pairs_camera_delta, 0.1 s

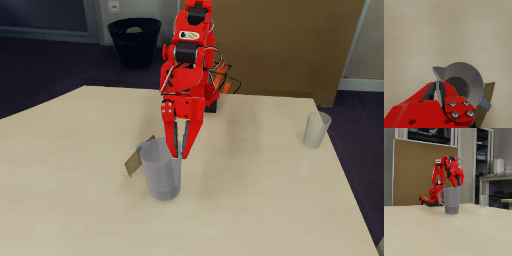R -33 37 548, -8 99 13, -99 -9 7, 3. Camera 483, 3 -78 -63

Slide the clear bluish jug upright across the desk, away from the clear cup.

position x=-30 y=-12 z=-2 rotation rx=-0.1 ry=+4.2 rz=+3.3 grip=-3
